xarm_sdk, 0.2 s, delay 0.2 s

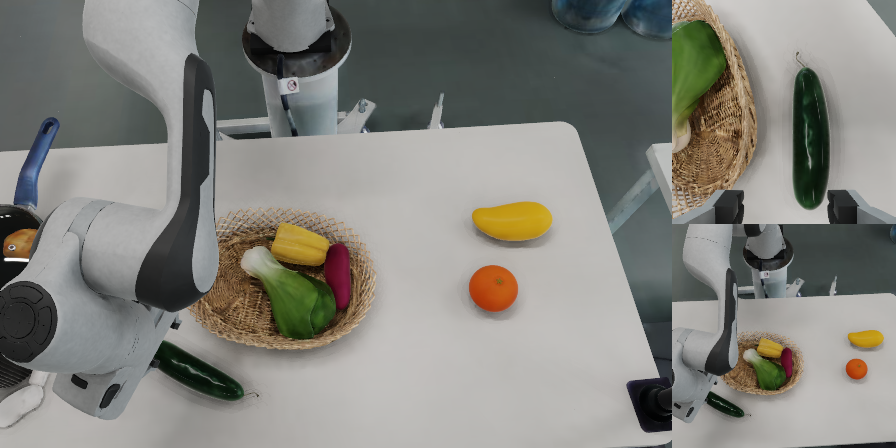R 712 -180 128, -19 14 -97, 84 -49 -24, 48. Camera 932 50 874, -46 2 -89, 5 100 0
arm.set_servo_cartesian([712.2, -179.6, 128.5, -166.2, -1.5, 59.3])
arm.set_gripper_position(519)

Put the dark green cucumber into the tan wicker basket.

arm.set_servo_cartesian([717.0, -184.0, 119.7, -166.7, 0.4, 59.8])
arm.set_gripper_position(534)
